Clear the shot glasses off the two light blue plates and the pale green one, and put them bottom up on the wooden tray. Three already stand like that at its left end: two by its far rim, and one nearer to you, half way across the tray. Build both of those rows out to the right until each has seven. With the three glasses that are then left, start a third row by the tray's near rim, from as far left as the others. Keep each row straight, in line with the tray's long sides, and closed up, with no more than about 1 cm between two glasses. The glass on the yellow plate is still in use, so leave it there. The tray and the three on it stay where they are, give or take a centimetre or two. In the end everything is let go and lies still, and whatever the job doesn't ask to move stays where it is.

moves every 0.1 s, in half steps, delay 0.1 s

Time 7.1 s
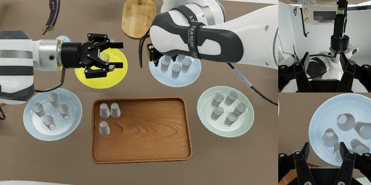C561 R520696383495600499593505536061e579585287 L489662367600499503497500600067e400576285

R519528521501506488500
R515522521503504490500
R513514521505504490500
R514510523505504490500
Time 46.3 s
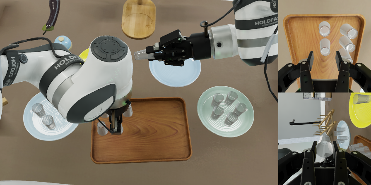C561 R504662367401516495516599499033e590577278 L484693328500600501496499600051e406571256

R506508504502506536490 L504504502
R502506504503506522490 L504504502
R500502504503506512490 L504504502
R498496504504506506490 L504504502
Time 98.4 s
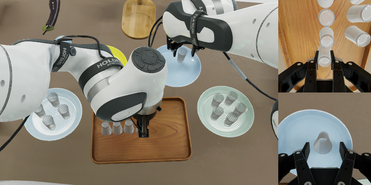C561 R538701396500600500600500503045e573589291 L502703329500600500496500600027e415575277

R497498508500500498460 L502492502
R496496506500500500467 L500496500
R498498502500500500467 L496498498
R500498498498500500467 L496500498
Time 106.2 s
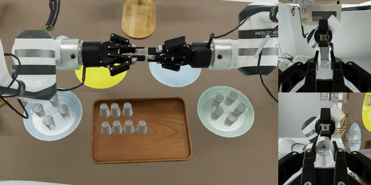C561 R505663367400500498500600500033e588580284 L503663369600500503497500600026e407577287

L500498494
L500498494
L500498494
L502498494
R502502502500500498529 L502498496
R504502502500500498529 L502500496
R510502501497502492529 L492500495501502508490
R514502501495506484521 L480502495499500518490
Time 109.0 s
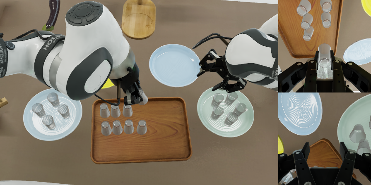C561 R552686358466593511574534442061e597569250 L500678342526596505497496600026e404571262

R547532475488506471500 L521540521490498529490
R543530477488506473500 L523538523492496527490
R537528478486504475500 L523534521491496523490
R533526480487502479500 L523532519491498519490
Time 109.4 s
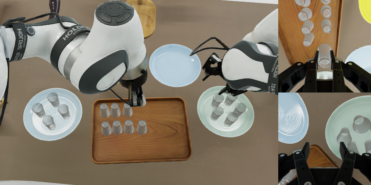C561 R556688357478597510574523438061e597569250 L500681342512599504496497600026e408572267

R531526482487502481500 L521528517493498516490
R531526486487502481500 L519528517493498516490
R531528488487502479500 L519528515493498516490
R527526490489502481500 L521526513493498514490
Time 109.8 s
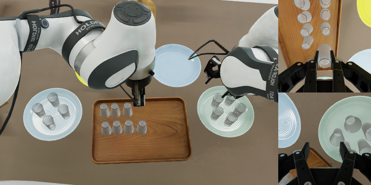C561 R559690355485599508574516435061e596569250 L500682343505600503496497600026e410573270

R522524495489500487500 L523524513493498510490
R518522497491498491500 L523522511494498506490
R516520497491496491500 L521522511494498504490
R516518499491496491500 L519520511494498502490
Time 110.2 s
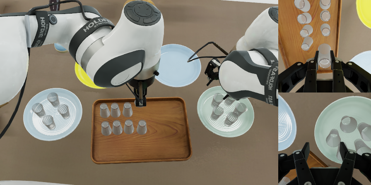C561 R560691354488599507573514433061e596569250 L500683343502600503496497600026e412573272

R516518499492496493500 L517520511494498502490
R514518499492496493500 L517518511494498502490
R512514501494498494500 L514518507
R506510504496498496500 L510514505
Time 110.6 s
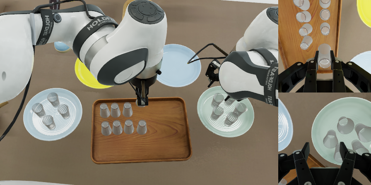C561 R562692353490599505574510434061e596569251 L502685344501600501495499600026e413574275

R502504504 L504506502
hold
L494494498
R500496498 L492492499
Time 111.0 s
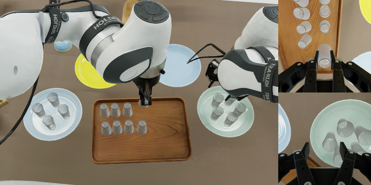C561 R562693354491600503575509434061e595569253 L503686345500600499495501600026e415575277

R500498496 L492494499
R500498496 L492494497
R500498496 L494494496
R500498496 L494494496
R502498496 L494494496
R502498496 L494496496
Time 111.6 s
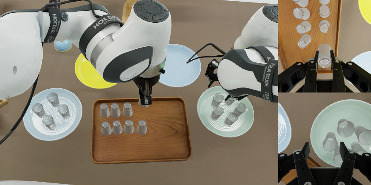C561 R562693354491600503575509434061e595569253 L503686345500600500495500600026e415575277

R502498496 L494500496
R502498496 L494502496
R502498496 L496504496
R502498496 L498504498
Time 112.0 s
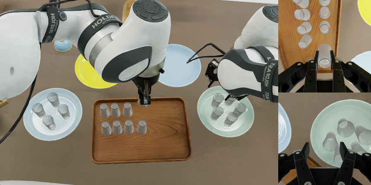C561 R562693354491600503575509434061e595569253 L502685344500600500495500600026e414575276

R502498496
R502498496
R502498496
hold
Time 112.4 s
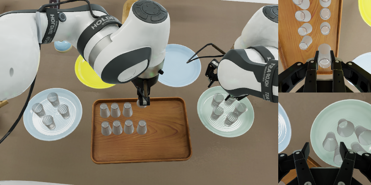C561 R562693354491600503575509434061e595569253 L502686344500600500495500600026e414575276

hold
hold
hold
hold
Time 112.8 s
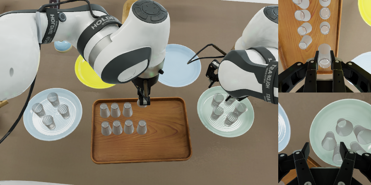C561 R562693354491600503575509434061e595569252 L502686344500600500495500600026e414575276

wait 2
R504504496497502492500 L500516500
R507508490495506486500 L498532500
R507512486493506484500 L498550500
R505512484491506485500 L498562500
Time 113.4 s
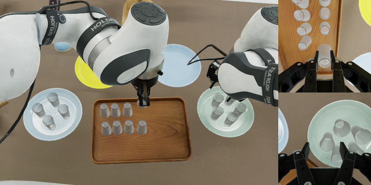C561 R563693353496600503573505432061e595569252 L502688344501600500495500600026e414575276

R501516490493502490500 L498566502
R500518496496502494500 L500566504
R500528502 L502556506
R500536502 L505548508
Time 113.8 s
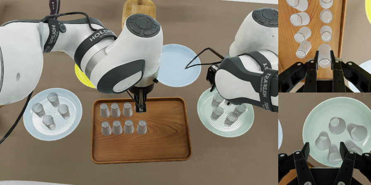C561 R564694351499600501572501431061e595569252 L500695343501600500495500600026e415576277

R498540506 L506536508
R497542510 L506530508
R495534512 L508522507
R495526512 L508518507
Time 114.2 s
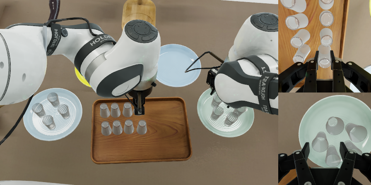C561 R564698350500600500572500431061e595569253 L499699343501600500495500600026e415576279

R495520512 L508516507
R495516512 L510516507
R495516512 L510516507
R495516512 L510514507
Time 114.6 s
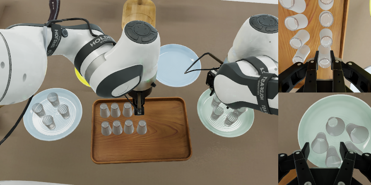C561 R564698350500600500572500431061e594569255 L499699343501600500496500600026e416576279

R495514512 L510510505
R497512512 L510504505
R499506510498500500460 L508498505
R499500510498500500460 L506494504
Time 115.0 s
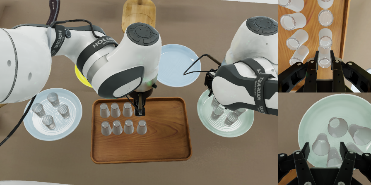C561 R564701350500600500572500431060e594570256 L500701344500600500495500600026e417577281

R500496506500500500460 L502494500
R500494502500498500460 L498496498
R500496498500498500467 L496498496
R502496496500498500467 L494498496
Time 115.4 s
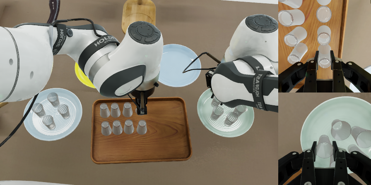C561 R563701352500600500572500431033e594570258 L501701345501600500495500600026e417577281

R502496494498498500467 L494498496
R502496496 L496498498
R502496496 L496498498
R502496496
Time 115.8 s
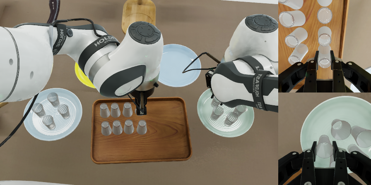C561 R563701352500600500572500431033e594570258 L501701344500600500495500600026e417577281

R502496496
R502482498 L498498500502500500525
R502466498 L498498500502500500525
R500436498505498508490 L498488500500500500525
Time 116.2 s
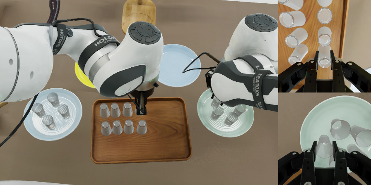C561 R563700352500600499573499431033e594570256 L501701344500600500495500600035e417577281

R500412498507494514490 L500478498500500500516
R500422494507496516490 L498478498
R490414493510492527490 L500460498501500492500
R478410495512488537490 L500446496501500482500
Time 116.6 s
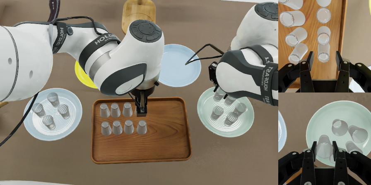C561 R563689353496600502575505434033e595569250 L501699345500600500495500600051e416577280

R460402499517484547490 L495432492500500468500
R448396499517484551490 L490424493501502454500
R426402503519482551490 L474424506503502446516
R410412508519482553490 L461428519506502443516
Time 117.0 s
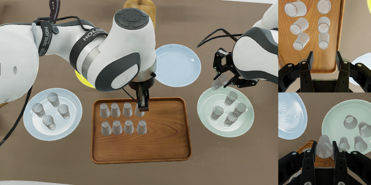C561 R557675356473596509577527442033e598568243 L504689345519598498496502600052e412574275

R403432512517482551490 L453432541507500447515
R403450518517484549490 L453436555509498451500
R425468519512488537490 L463452550508498461500
R429484525514490537490 L468454556508498461500
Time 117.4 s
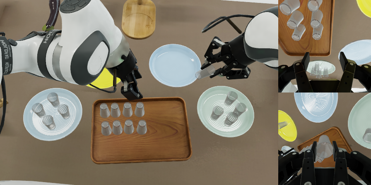C561 R544665357451586512574549453033e601568241 L499679353543590500496502600067e406571268

R426494531515490539490 L472454560505498460500
R434504532512492533490 L475460554506498464500
R428510539512492535490 L471454554505500460500
R419510545515490539490 L473446552505500454500
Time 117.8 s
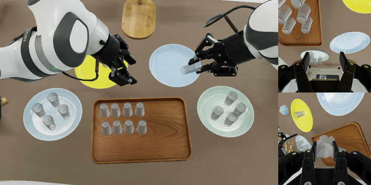C561 R534663358435575513567564462033e601568244 L496674361559581501496501600067e403571268

R407508550517488545490 L473444546505500448500
R405510550517486547490 L469448542504500444500
R403510548517484547490 L480456527504498444500
R407510546515486545490 L489466517507498445500
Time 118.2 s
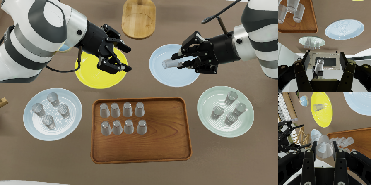C561 R521662362418556512552581474033e598569253 L493666367579562500498502600067e401571269

R432512538510492533490 L495482508506496462500
R440510534512492533490 L508496503506496462500
R446506528512492535490 L520502507503496460500
R457504525510494529490 L519508509504496466500
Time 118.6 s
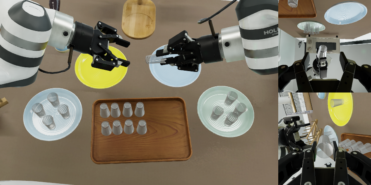C561 R510662365408539508537591484033e593571263 L495661366590543500499501600067e401571271

R469508522510494529490 L519516515504496466500
R475508522510494529490 L521514519504494466500
R479508519510496529490 L521512519504494466500
R487512521507500522490 L513514519502492476500
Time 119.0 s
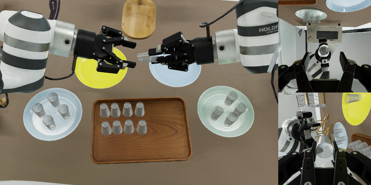C561 R506662365403525503524597491033e591573270 L499661366596527499500501600067e402573275

R495512522507500522490 L509512519502492476500
R497508522508498524490 L507508522504492474500
R501506522510496527490 L509506521504492470500
R504510524508498524490 L506510524504492474500
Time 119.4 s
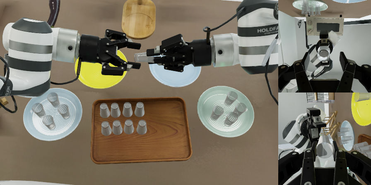C561 R505661364401514499514599496033e589576275 L502661365599515499501501600067e404574280

R502514524508500524490 L506514524502492474500
R500514524508500524490 L506514524502490474500
R499514522505500518490 L504512526503490480500
R499514522503504510490 L500514526503490488500
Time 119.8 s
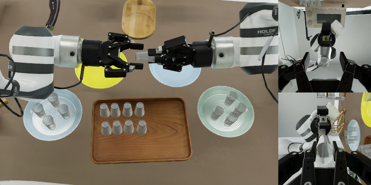C561 R505661364400503495503600500033e588578280 L504661365600502499501502600067e406576285

R500514524500506506490 L496512526504490494500
R499510520500506504490 L494506528504490496500
R499508518498506502490 L494506528504490498500
R499510518498508502490 L495508522504492498500
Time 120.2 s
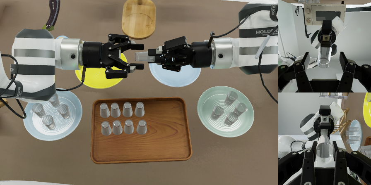C561 R505661365400501495501600501033e588580283 L504661366600500501499501600067e406577287

R501510516498506502490 L499510514
R501512512 L503510508
R498510506 L504506502
R496504502
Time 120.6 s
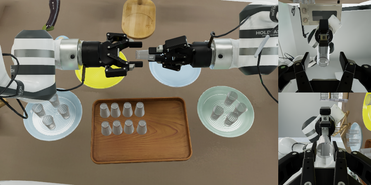C561 R505663368400500498500600500033e587580284 L503663368600499503497500600067e407577288

R496498498
R496496498
R498496496
R500496498
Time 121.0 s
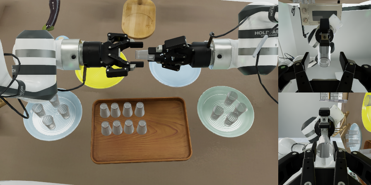C561 R505663368400500497500600500033e587580284 L504662368600499503497500600067e407578288

R500498498
hold
hold
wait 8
L498498498498500500460
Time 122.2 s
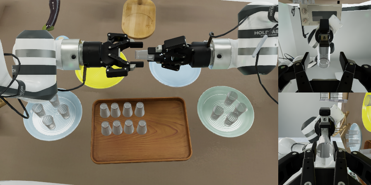C561 R505663368400500497500600500033e587580284 L504663369600499503497500600067e407578288

L498498498498500500460
L498498498498500500460
L498498498498500500460
L498498498498500500468
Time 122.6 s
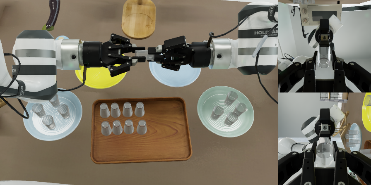C561 R505663368400500498500600500033e587580284 L504663368600499503497500600027e407577288

R500498496 L498498500498500500472
R500498496 L498498500498500500472
R500498496 L498498500500500500472
R500498496
R500498496
R500500496
R500500496
R502500496500500500529
